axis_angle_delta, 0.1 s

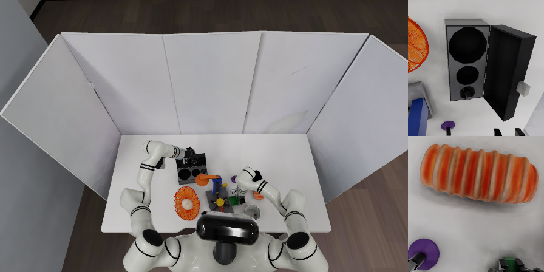R 313 -116 18, 0 -2 -100, -96 -27 0, 14. L 476 120 193, 28 -49 -83, 96 17 22, 22. Camera -84 42 1311, 52 3 -85, 2 -100 -2

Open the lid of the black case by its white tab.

right position: 0.0 0.0 0.0; rotation: 0.43 -0.04 0.90 0.1; gripper: 0.0
left position: -0.1 -0.1 0.1; rotation: -0.95 -0.27 -0.16 0.2; gripper: 2.1
